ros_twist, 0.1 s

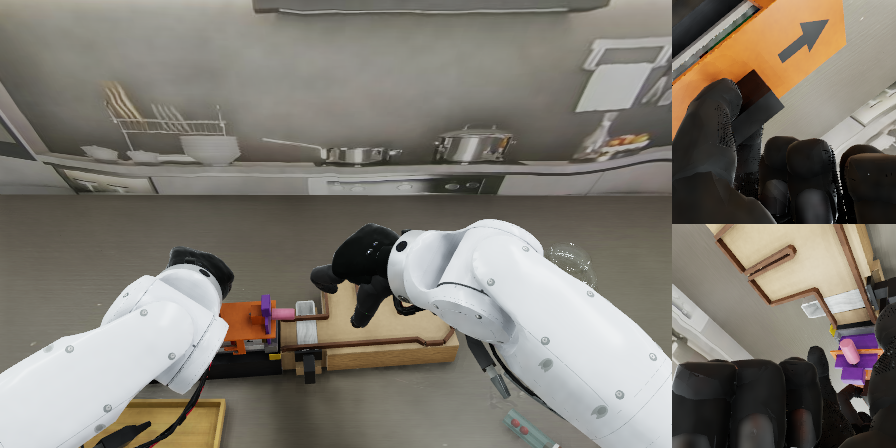R 485 -32 163, -9 15 -98, -86 -51 1, 46, tips -29 -123 179, -30 -187 179, -13 -137 112, 2 -131 102, 13 -132 90. L 497 170 110, 1 -1 -100, 99 14 1, 13, tips 7 135 180, 2 166 177, 2 139 117, 13 138 107, 27 128 86. Camera 73 -8 682, 73 0 -68, 1 -100 1

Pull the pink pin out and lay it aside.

right_twist: {linear: {x: 0.000, y: 0.000, z: 0.000}, angular: {x: 0.00, y: 0.00, z: 0.00}}
right_gripper: {position: 0.044}
right_thumb: {thumb_x: 0.000, thumb_y: 0.000, thumb_z: 0.000}
right_index: {index_x: 0.000, index_y: 0.000, index_z: 0.000}
right_middle: {middle_x: 0.000, middle_y: 0.000, middle_z: 0.000}
right_ring: {ring_x: 0.000, ring_y: 0.000, ring_z: 0.000}
right_little: {little_x: 0.000, little_y: 0.000, little_z: 0.000}
left_twist: {linear: {x: 0.001, y: -0.006, z: -0.013}, angular: {x: 0.00, y: 0.00, z: 0.00}}
left_gripper: {position: 0.000}
left_thumb: {thumb_x: 0.000, thumb_y: 0.000, thumb_z: 0.000}
left_index: {index_x: 0.000, index_y: 0.000, index_z: 0.000}
left_middle: {middle_x: 0.000, middle_y: 0.000, middle_z: 0.000}
left_ring: {ring_x: 0.000, ring_y: 0.000, ring_z: 0.000}
left_little: {little_x: 0.000, little_y: 0.000, little_z: 0.000}
